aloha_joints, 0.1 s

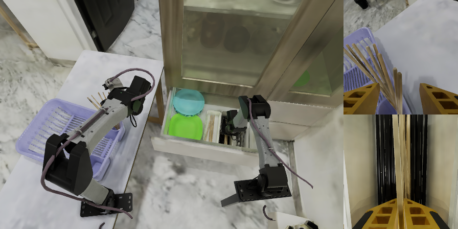R joints -3 176 82 22 1 14, 403 -325 -343, 32 -2 -95, -28 -96 -7, 3. L joints -29 95 73 -50 -54 -48, 367 262 175, 55 62 -56, 58 -77 -28, 48. Camera -87 43 860, 47 -2 -88, -9 -100 -2
[-0.511, 1.653, 1.266, -0.871, -0.934, -0.841, 0.51, -0.045, 3.068, 1.431, 0.382, 0.013, 0.251, 0.03]

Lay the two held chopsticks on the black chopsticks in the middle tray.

[-0.528, 1.638, 1.242, -0.856, -0.960, -0.871, 0.50, -0.031, 3.067, 1.443, 0.379, 0.052, 0.263, 0.00]
